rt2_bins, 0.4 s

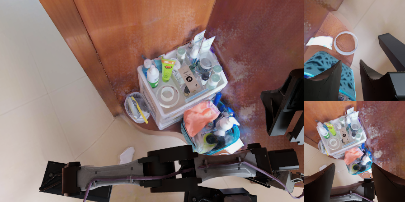R 198 -183 702, 83 20 -52, 24 -97 0, 60. L 123 -325 182, -10 -40 -91, -97 26 -1, 29. Camera 49 0 1028, 31 5 -95, 16 -99 0

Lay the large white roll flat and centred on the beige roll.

0 128 128 128 128 128 128 79 125 137 75 128 128 129 167
